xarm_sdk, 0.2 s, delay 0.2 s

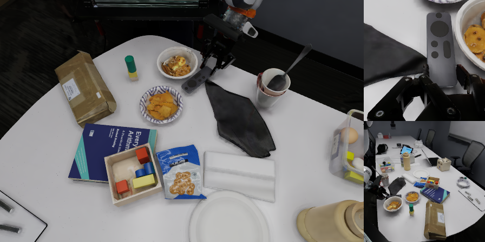R 355 247 39, 48 -43 -76, -69 -72 -2, 46. Camera 922 167 732, -45 -2 -89, -2 100 -1
arm.set_servo_cartesian([355.1, 246.9, 39.3, -178.2, -40.5, -44.9])
arm.set_gripper_position(450)

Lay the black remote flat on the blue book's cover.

arm.set_servo_cartesian([385.8, 235.4, 126.2, -180.0, -40.1, -43.4])
arm.set_gripper_position(67)
